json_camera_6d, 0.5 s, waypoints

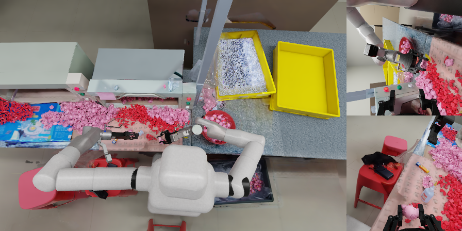R -80 151 1162, -91 28 30, -29 -96 1, 29. L -219 121 1058, 95 7 31, -31 41 86, 45. Camera 1277, 1 -32 -95
{"right": {"position": [-0.080, 0.151, 1.162], "rotation": [-0.294, 0.077, -0.953, -0.293, -0.956, 0.013], "gripper": 0.029}, "left": {"position": [-0.219, 0.121, 1.058], "rotation": [0.062, 0.910, -0.410, -0.312, 0.408, 0.858], "gripper": 0.045}}

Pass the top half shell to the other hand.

{"right": {"position": [-0.058, 0.219, 1.190], "rotation": [-0.338, 0.560, -0.756, -0.792, -0.603, -0.093], "gripper": 0.022}, "left": {"position": [-0.219, 0.121, 1.057], "rotation": [0.063, 0.910, -0.410, -0.313, 0.408, 0.858], "gripper": 0.046}}
